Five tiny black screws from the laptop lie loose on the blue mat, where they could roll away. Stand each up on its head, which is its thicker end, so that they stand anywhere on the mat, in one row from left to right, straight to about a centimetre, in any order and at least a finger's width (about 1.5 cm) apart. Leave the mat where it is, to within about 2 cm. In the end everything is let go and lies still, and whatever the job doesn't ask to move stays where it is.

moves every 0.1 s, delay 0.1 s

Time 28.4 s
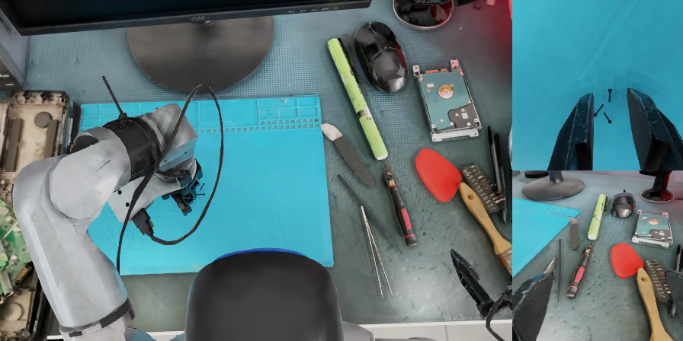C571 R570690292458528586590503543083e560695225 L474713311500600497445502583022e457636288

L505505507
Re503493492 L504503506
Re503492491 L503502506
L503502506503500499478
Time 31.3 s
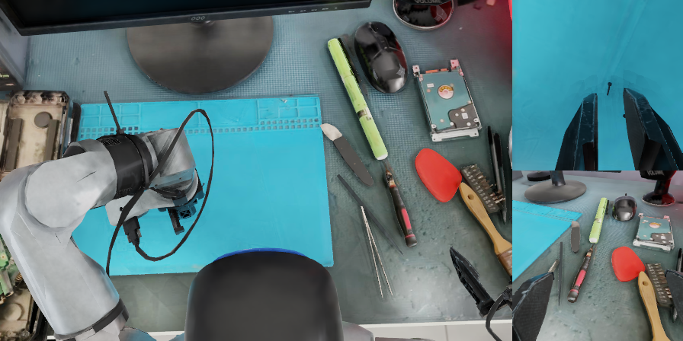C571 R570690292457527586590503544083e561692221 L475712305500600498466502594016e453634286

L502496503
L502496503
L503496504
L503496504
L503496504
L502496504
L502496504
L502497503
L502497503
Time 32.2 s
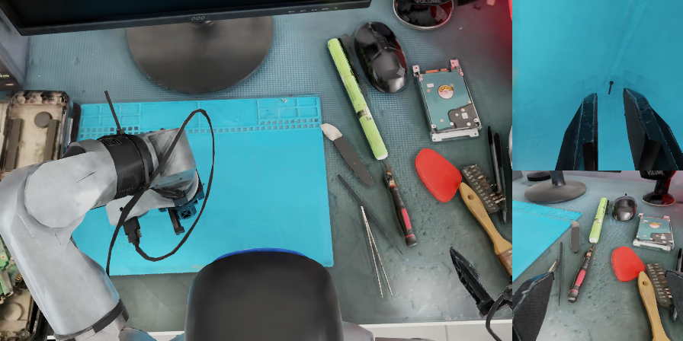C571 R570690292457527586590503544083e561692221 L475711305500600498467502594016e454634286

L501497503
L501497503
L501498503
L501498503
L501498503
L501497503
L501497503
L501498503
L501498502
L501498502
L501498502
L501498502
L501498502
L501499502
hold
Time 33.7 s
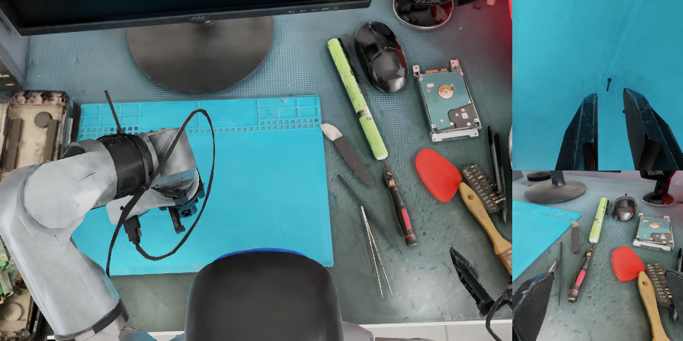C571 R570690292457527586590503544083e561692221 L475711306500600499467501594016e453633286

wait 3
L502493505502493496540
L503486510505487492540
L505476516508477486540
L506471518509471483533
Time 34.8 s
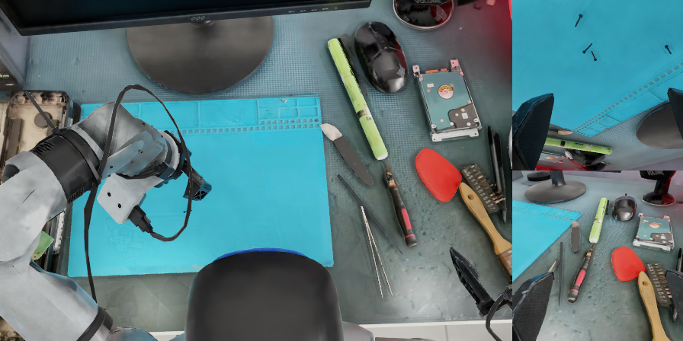C571 R570690292457527586590503544083e561692221 L476698316522595521428501569081e444632278

L497500519504465481500
L496503518503464482500e481518493
L494503515500464482500e482518493
L495500513500464482500
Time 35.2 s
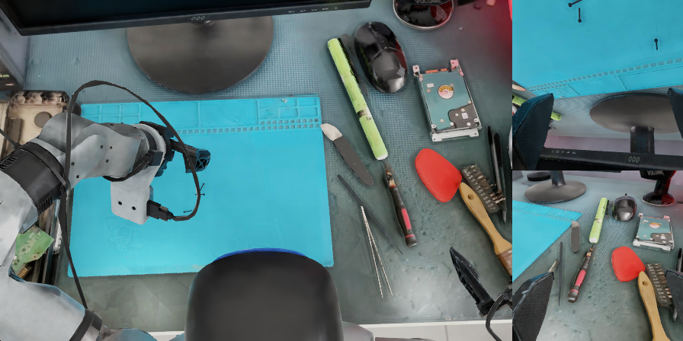C571 R570690292457527586590503544083e561692221 L474698323528589537407516533081e438635275

Re501496496 L493495512499464483500
Re501496496 L491497509497464483500
R485503508500492500460 L488497505494464483500
R470506517500485500460 L485498502493464484500
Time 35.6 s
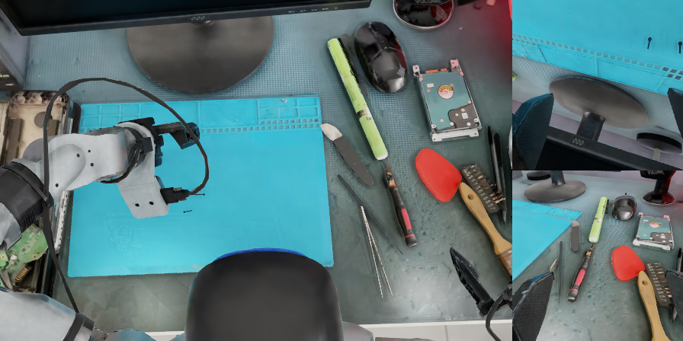C571 R569690293456527586589503545076e562691221 L470697327525584548406533492082e433640272

R449510526499475499460 L484497498491464484500
R436514530499470498467 L482496496490464484500e491509488
R425515528499465497479 L482495493489465483500e491509487
R422516524498464497492 L483490494490465482500
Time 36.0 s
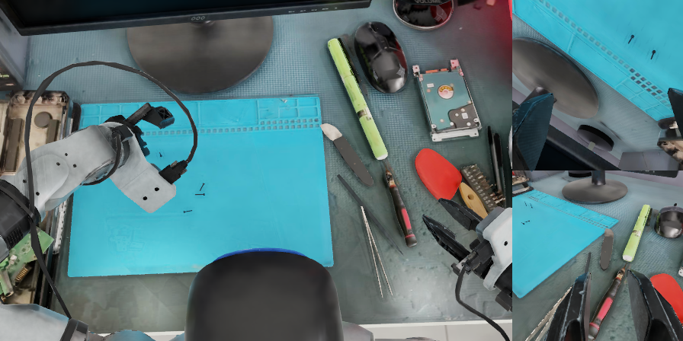C571 R552692302433527569572501569022e567693231 L462697327518585549426544450082e430642267

R421516517498464496500 L484487492490466482500
R420516512498464496500 L483489489488467481500
R419514505498464495500 L483490487488468481500
R418513501498463493500 L482490486487468480500
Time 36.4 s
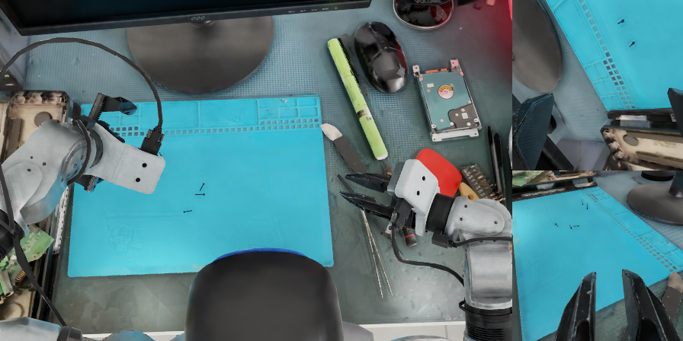C571 R525695310411529535536499593018e569695251 L454693325515588545463547420082e427643262

R419514495498463491500 L482491486487467480500
R419516491498464490500 L482491484487468479500
R431523487498469490500 L483493483488469478500
R443528486499473489500 L483493483488469477500
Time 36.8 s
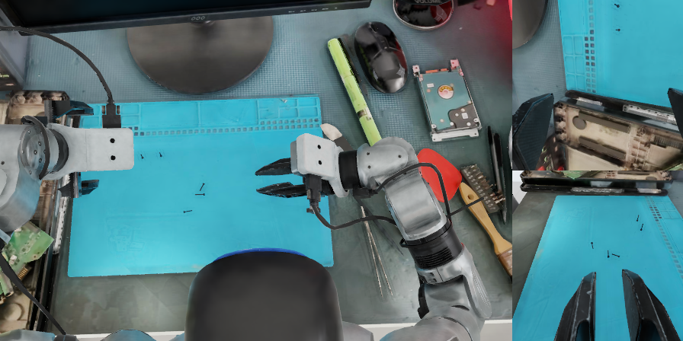C571 R497698310407537495494498600018e561693273 L446690320518591538507538408082e426644257

R461528488500481490500 L484494482488470477500
R471522491501485492500 L485494482488470477500
R483514495502490495500 L487496483489473478500
R487507497502493497500 L490497485490477480500
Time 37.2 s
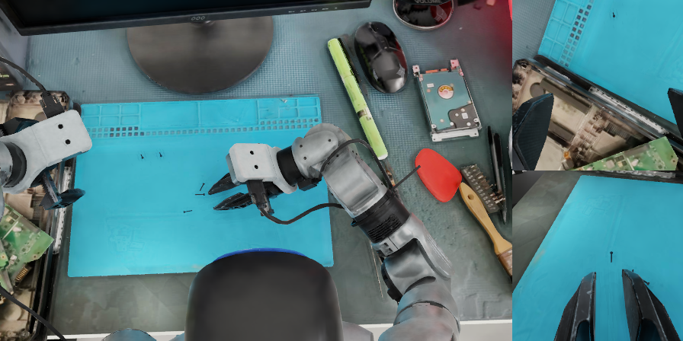C571 R484708307415547474472503596018e551691282 L439689314527590534549517414082e425646252

R492501499503496499500 L493497489493483485500
R494497500503497500500e500493507 L496497492495488489500
R495494501503498501500e501493507 L500497496498494494500
R495493500502498501500 L502498499499498497500
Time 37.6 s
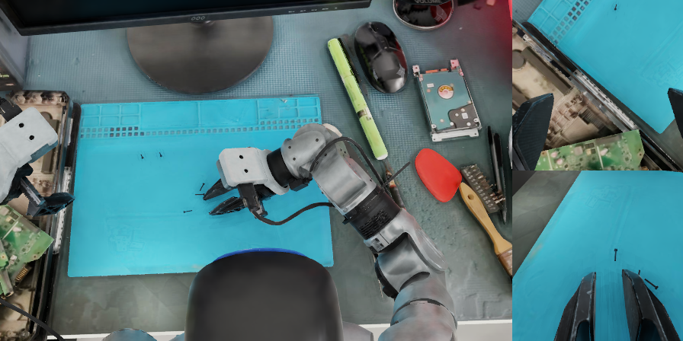C571 R483711306418549471469503595018e549691283 L435689310534588533567502426082e424647250

R494492500502498502500 L504498501
R495492501502498501500 L504498501
R495492501502499501500 L504498501
R496492501 L504498500
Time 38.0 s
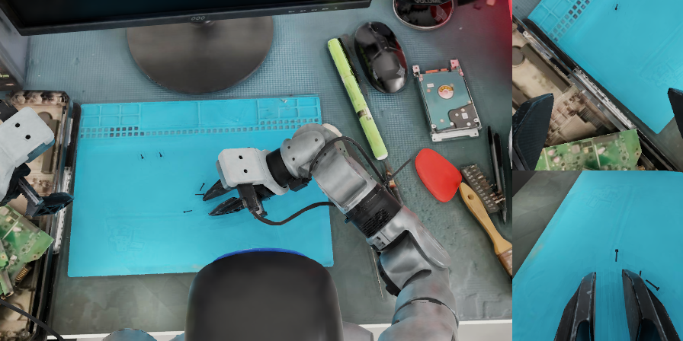C571 R483711306418549471468504595018e549690284 L435688310534588533569501427082e424647250

R496492501502499502500 L504498500
R495492501503498502500 L504498500
R495492501503498502500 L504498501
R496493501502499501500 L504498501
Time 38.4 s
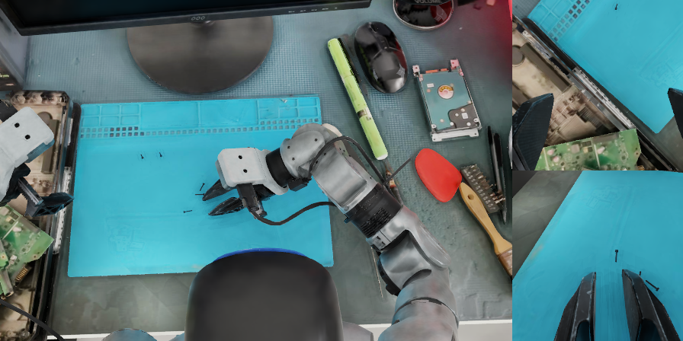C571 R483711306418549471468503595018e549690284 L435688310534588533569500427082e424647250

R496493501 L504499500
R496493501 L503500500
R496492501502498502500 L503500500
R495492501503498502500 L503499500
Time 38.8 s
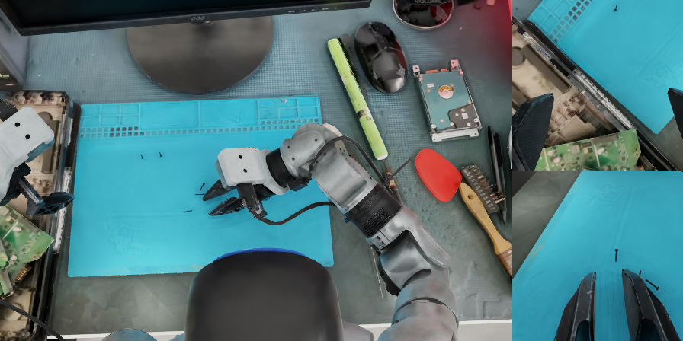C571 R483711306418549471469504595018e549690284 L435688310535588533569500427082e424647250

R495492501503498502500 L503500500
R495492501502499502500 L503500500
R496492501 L503500500
R496492501 L503500500
R496493501 L503500500
R496493501 L503499500
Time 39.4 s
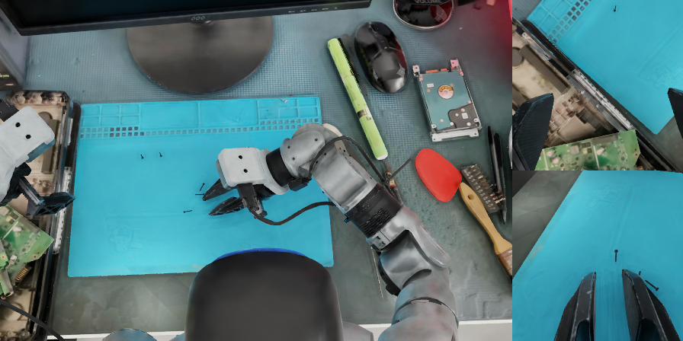C571 R483711306418549471468503595018e549690284 L436688310535588533568500427082e424647250

R496493501
R496493501
R496493501
R496493501
R492495500
R488497499
R483501498503499501500
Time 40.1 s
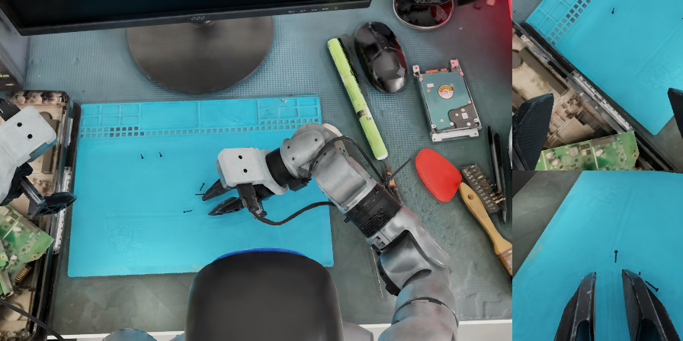C571 R482711306418549471468503595018e549690284 L436688310535588533568500427082e424647250

R482504497503499500500
R483506498504499500500
R486506498503499500500
R490506499503499500500
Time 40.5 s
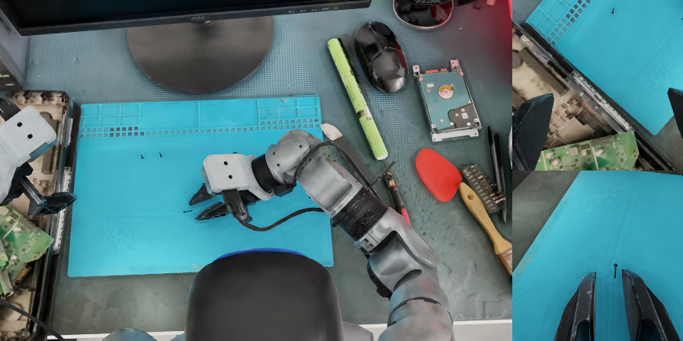C571 R477713305418549471468503595018e546691284 L436688310535588533568500427082e424647250

R493505500
R495503500
R496502500
R497502499501499500483
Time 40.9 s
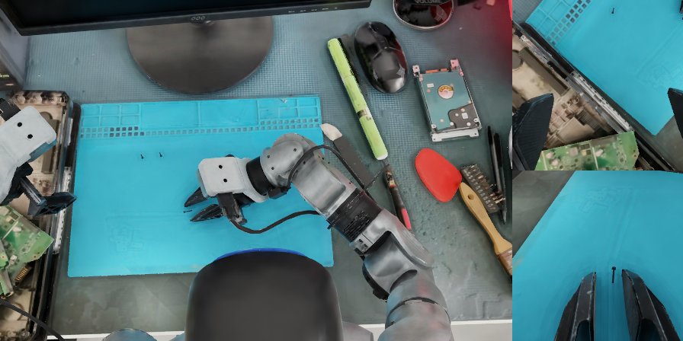C571 R476715305417549472468501595017e545691284 L436688310535588533568500427082e424647250

R497501499501499500483
R498501497500498499494
R498501496
R498501496
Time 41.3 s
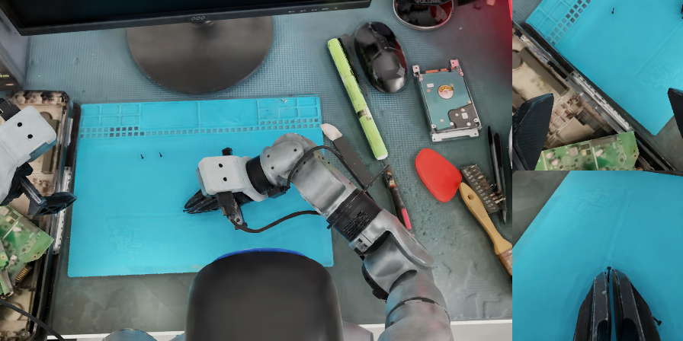C571 R475715306416548474470499595002e544691284 L436688310535588533568500427082e424647250

R498501496
R498495496
R498489496
R496477503508495497499
R493466512518491495499
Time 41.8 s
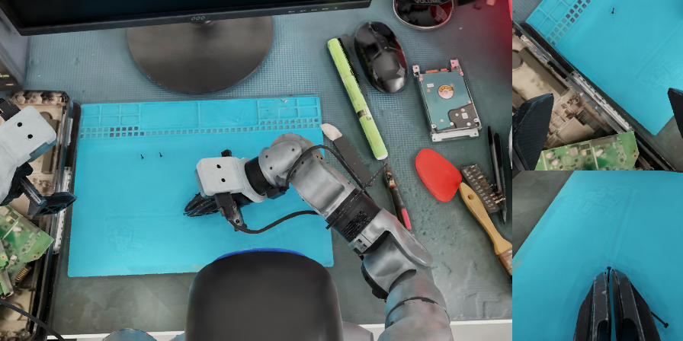C571 R475714305418550472468501595002e544690285 L436688310535588533568500427082e424647250

R492462518527488492499
R493466518531487490499
R494478517533487488499
R495488517533487487499
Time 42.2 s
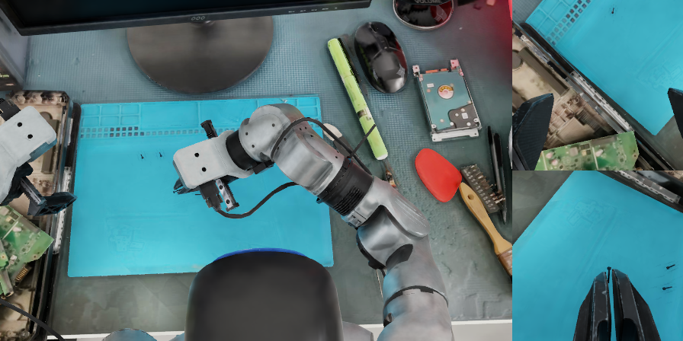C571 R473703310428566477454479586002e541681292 L436688310535588533568500427082e424647250

R496496517533486485499
R497499518532486484499
R498500518532485483499
R498499517531485483499
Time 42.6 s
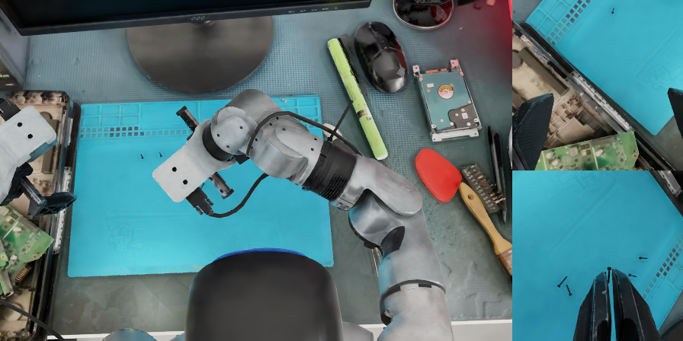C571 R472702315445584494434462565002e537672296 L436688310535588533568500427082e424647250

R498497518531485482499
R498496518530485481499
R499495518530485480499
R500494518529485479499
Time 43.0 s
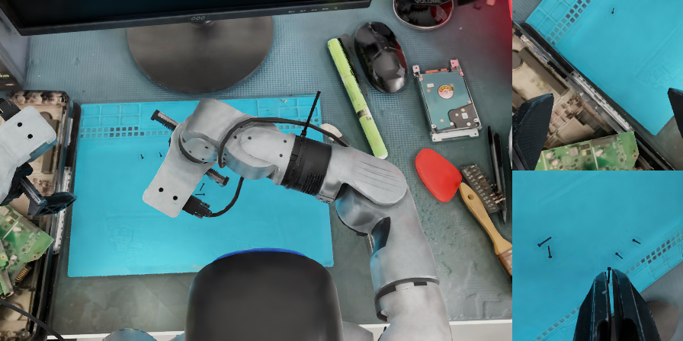C571 R472702321465592516415462537002e531664297 L436688310535588533568500427082e424647250

R500496517528485478499e480476497
R500498516527486477499e479478495
R502504514524488479499
R502509512521490481499
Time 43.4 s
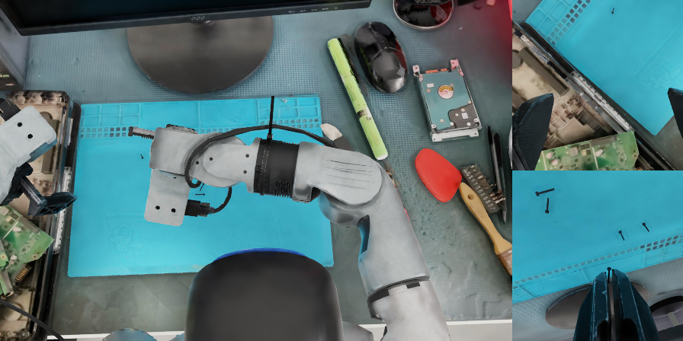C571 R472702324486591539402481509002e524658296 L436688310535588533568500427082e424647250

R502508511517492486499
R500506509514494489499
R500501509510496493499
R499499507508498496499
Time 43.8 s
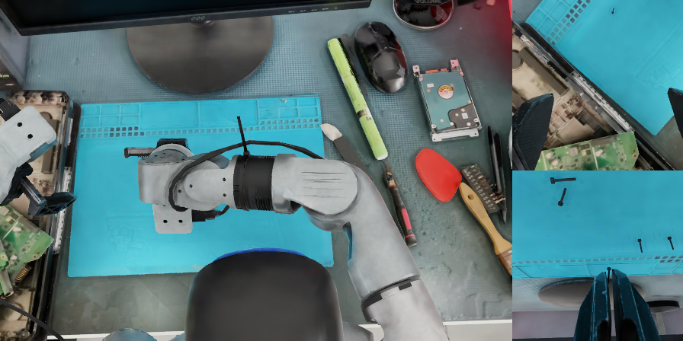C571 R473706326497585552400498497002e520658295 L436688310535588533568500427082e424647250

R499495507506499499499
R498494506504500500499
R498494505
R498494505
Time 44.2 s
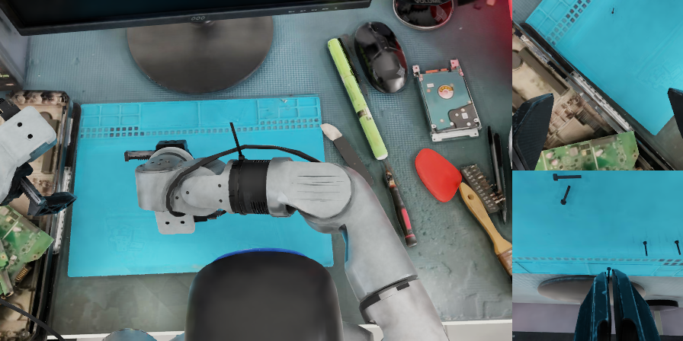C571 R474707327499583555400502496002e519659294 L436688310535588533568500427082e424647250

R497494504
R497494504
R497494504
R498493504
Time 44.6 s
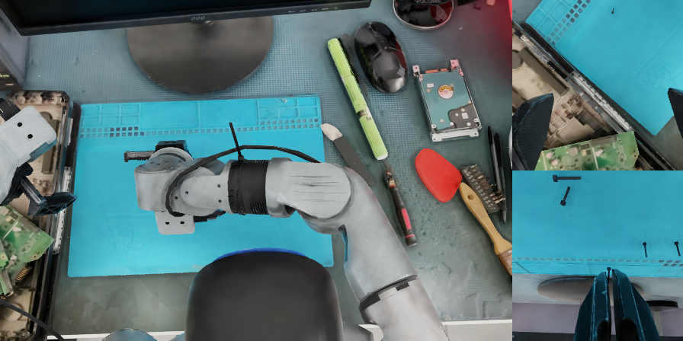C571 R474707327499583555400502496002e518659294 L436688310535588533568500427082e424647250

R498493504
R497493504
R497493505
R497493504
R497493504
R496496505
R495499507
R495503508
R496506508
R498507507
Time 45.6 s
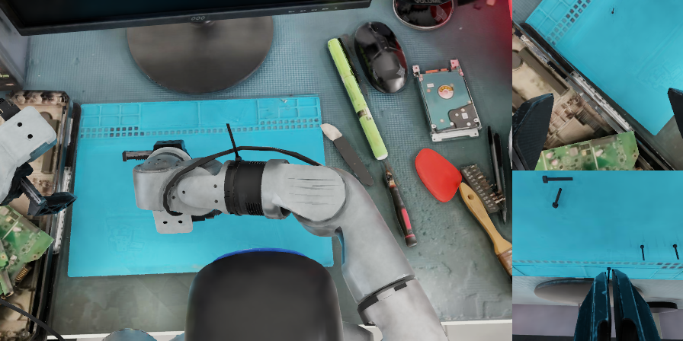C571 R473709327499583555400502496002e517659293 L436688310535588533568500427082e424647250

R499507507
R499504506
R498503505
R498500505
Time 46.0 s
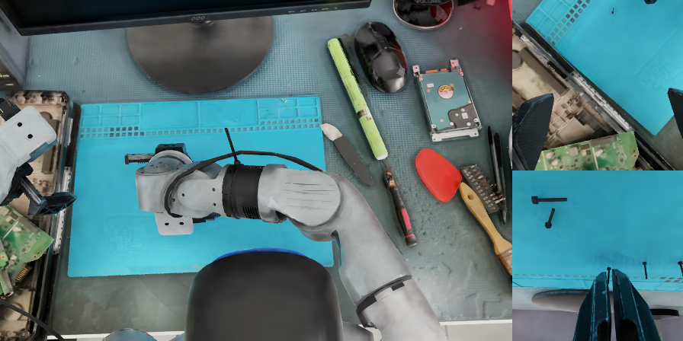C571 R473713328499583555400502496002e516662293 L436688310535588533568500427082e424647250

R498499505
R499497505503500500516
R499496505503500500516
R499495505502500501511
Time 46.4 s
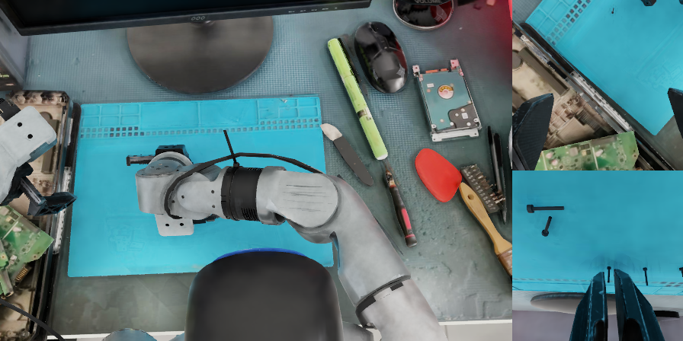C571 R472714328499583556400502496011e516662292 L436688310535588533568500427082e424647250

R498495504
R498495504
R499495505
R499491505
R499486504
R498477505
R497471504
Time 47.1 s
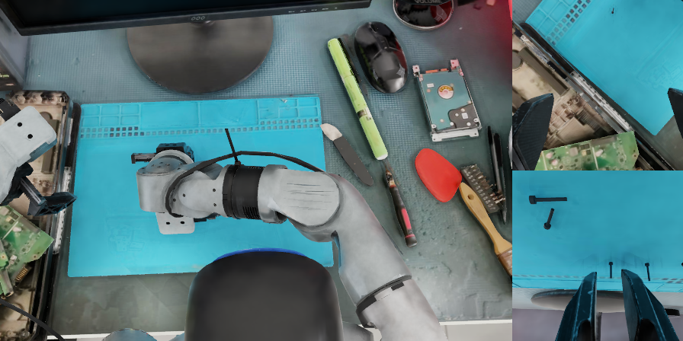C571 R473712328499583556400502496017e517661293 L436688310535588533568500427082e424647250

R509465507498503502540
R521462509494505502540
R542461510488509504540 L512505506504504494460
R554462507483511505532 L525511511507509488460
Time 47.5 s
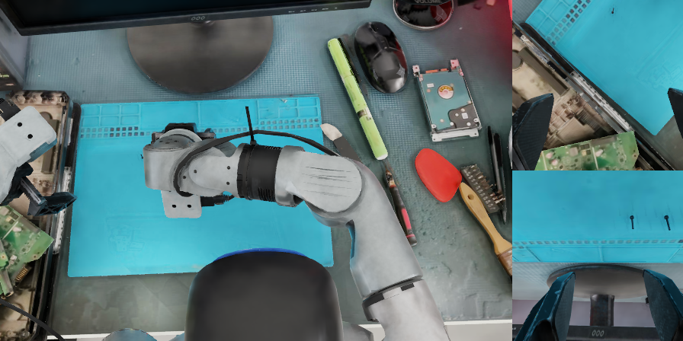C571 R479702331502585553400502501056e523655296 L437688310536587533568500426075e424647250

R565468503481514506520e560474507 L543517516512515480460
R567476496480514507508e559478500 L552519518515517476473
R570483490481514507500 L556517514518518474485
R569486487481514507500 L555514509519518474495
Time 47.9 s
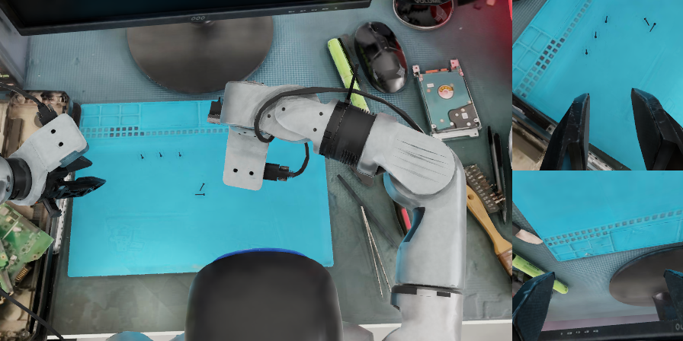C571 R505694333505595532402498521081e544648297 L451696313559574532552495415025e424648254

R568487483483514507500 L550514501516518478500
R567486482484515508500 L546516497513519482500
R568487480486515508500 L534514496509515489500
R566488478487515508500 L523513497506511495500e503516515
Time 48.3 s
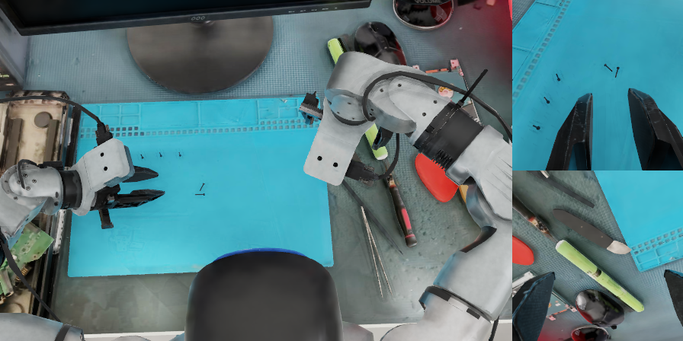C571 R533692326504600509409500542082e563646290 L470704312582553521528496404023e426652265

R559488479489514507500e529487469 L511508499504505499500e501510506
R551490480491513506500 L508505500503504501500
R537494485493510504500 L503499503503502501500
R527495489496507504500 L500499502
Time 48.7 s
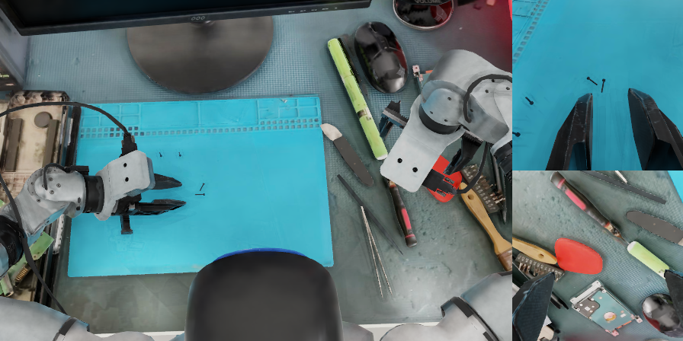C571 R554689317499600494418502557082e574643280 L476708310585550515519497402023e427656269

R513495496499504503500 L497498502
R506496500501502502500 L498498501
R499496503 L498498501
R499495504502501502500 L497498501
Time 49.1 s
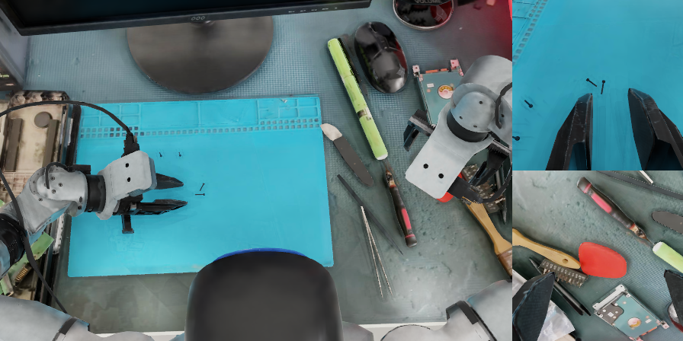C571 R559689313497599490420504561082e576642277 L476708310585550515518498402023e427656269

R499494505502501502500 L497498502
R498494505503501502500 L498498502
R498495505503501502500 L498498502
R498496504503501502500 L498498501
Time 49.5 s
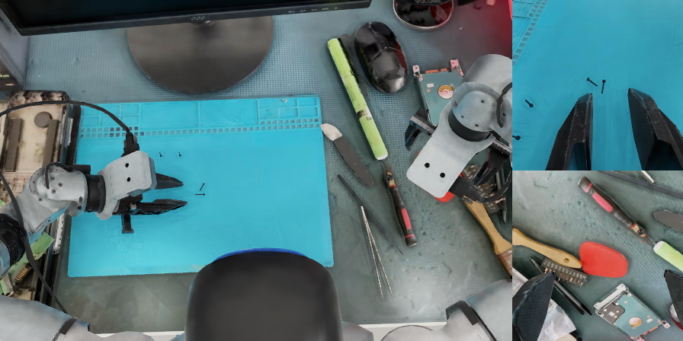C571 R559689313497599490421504561082e575642277 L476708310585550515518498402023e427656269

R499495504 L498498501
R499495504 L498498501
R499495504 L498498501
R499495504 L498498501
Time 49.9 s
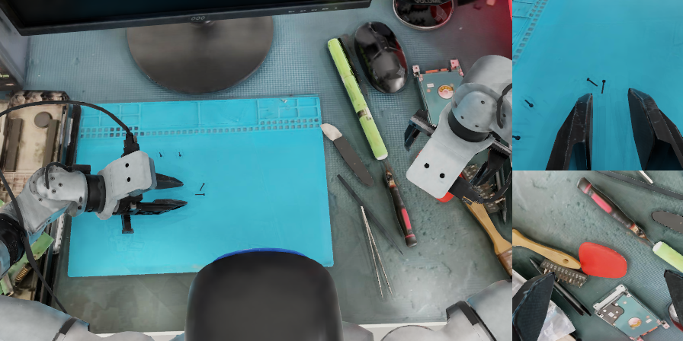C571 R559689313496599490421503561082e575642277 L476708310585550515518498402023e427656269

R499495504 L498498501
R499495505 L500500502
R499495505 L503502503
R499496504 L506507503
R498496504 L508510503
R498496503 L508512502
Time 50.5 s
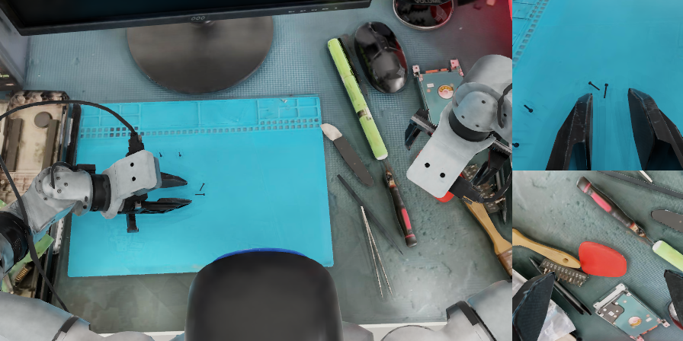C571 R559689314496599490421503561082e575642276 L478710311585550515518499402023e428657271

R499496503 L505512503
R499496503 L502510502
R499496504 L500509502
R499496503 L498506502
